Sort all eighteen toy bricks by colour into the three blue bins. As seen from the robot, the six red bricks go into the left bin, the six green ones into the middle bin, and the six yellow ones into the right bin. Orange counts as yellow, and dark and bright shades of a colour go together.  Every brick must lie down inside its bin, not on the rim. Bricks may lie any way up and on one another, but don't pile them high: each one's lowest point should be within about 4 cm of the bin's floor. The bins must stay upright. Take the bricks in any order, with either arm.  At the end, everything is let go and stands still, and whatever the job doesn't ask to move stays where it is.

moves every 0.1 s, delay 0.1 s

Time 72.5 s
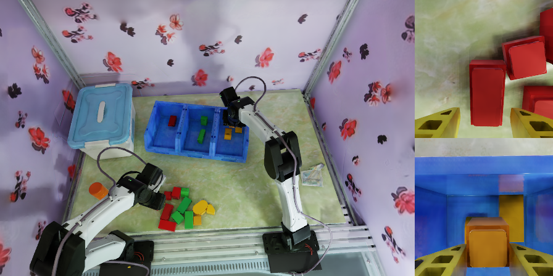C558 R531719408503591540599502488031 L446729321505599515595500468040

R499522504497499500507 L501505501
R500520504497500500506 L503512505501501499500
R500521504497500500500 L506518510503501498500
R501507491494500499500 L504518506501500499500
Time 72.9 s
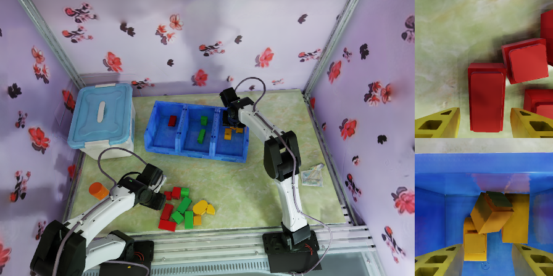C558 R531719408503591541599502488038 L446732322505599515594500467040

R502492478491500498500 L501512502500500499500
R497481462490492498500 L501504501500500499460
R491468451491485498500 L501502500500500499460
R478466441495473500500 L501502499499500499470
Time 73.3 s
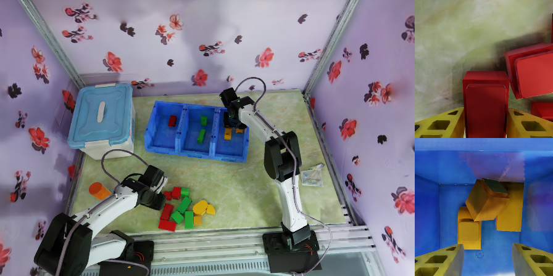C558 R531715402504593536600499492038 L446735322505599516594500467031

R471475435496465502500 L500502499499500499470
R471494423493461501500 L496483491496500501470
R471505421493459500500 L492465484493500503490
R472509418493459500500 L494441491495500501490
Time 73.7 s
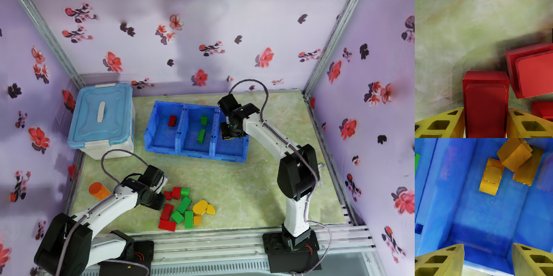C558 R525706378492595532596498527038 L445733321504599513594501467031

R471506418495459501500 L498424501498499499490
R471504420497459503500 L504432523500498496490
R471504421498460504500 L508447538499497495490
R470510424500461505506 L513468562500495492490
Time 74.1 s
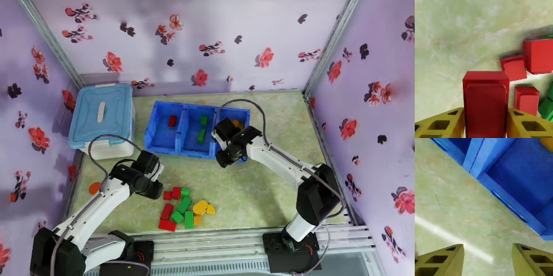C558 R518706350481596523576499565038 L447711331507598520595500470031

R468516426502461507506 L519480581503494490490
R468532429502462506506 L519489585504494489490
R468542432503463505500 L519491587505493489490
R475542443501470503500 L516494581502493490490
